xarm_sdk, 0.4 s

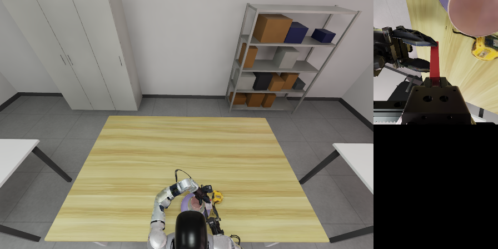R 202 -120 154, 97 25 6, -20 90 -39, 41. L 227 -118 192, -25 -67 -70, 93 4 -37, 9. Camera -99 28 1144, 71 -1 -71, 1 -100 2
right.set_servo_cartesian([202.5, -120.3, 154.1, -81.0, 66.6, -67.4])
right.set_gripper_position(417)
left.set_servo_cartesian([227.0, -117.7, 192.3, -152.2, 37.7, 110.3])
left.set_gripper_position(86)

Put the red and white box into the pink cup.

right.set_servo_cartesian([202.1, -120.5, 153.6, -80.4, 66.9, -66.8])
right.set_gripper_position(655)
left.set_servo_cartesian([227.4, -117.8, 192.2, -152.2, 37.6, 110.5])
left.set_gripper_position(0)
